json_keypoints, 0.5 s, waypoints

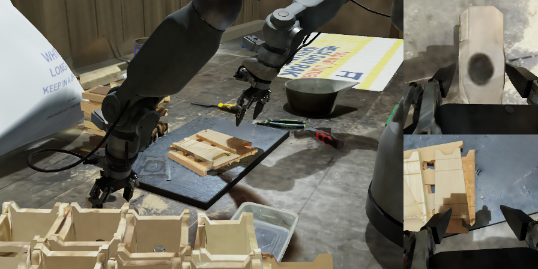R 433 -43 114, 32 -8 -94, -23 -97 0, 79. L 555 419 16, 33 -7 -94, -20 -98 1, 75. Camera -52 1023 551, 47 -79 -38, -86 -51 0
{"right": {"points": [393.9, -33.7, 226.9, 444.2, 4.6, 113.6, 421.2, -91.2, 113.8]}, "left": {"points": [515.4, 428.2, 128.9, 545.7, 373.0, 16.3, 564.9, 465.7, 15.8]}}

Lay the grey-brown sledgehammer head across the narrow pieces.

{"right": {"points": [359.1, -52.7, 234.6, 409.0, -13.5, 121.3, 386.1, -110.0, 121.2]}, "left": {"points": [515.1, 428.3, 128.7, 545.6, 373.6, 16.2, 564.6, 465.1, 15.7]}}
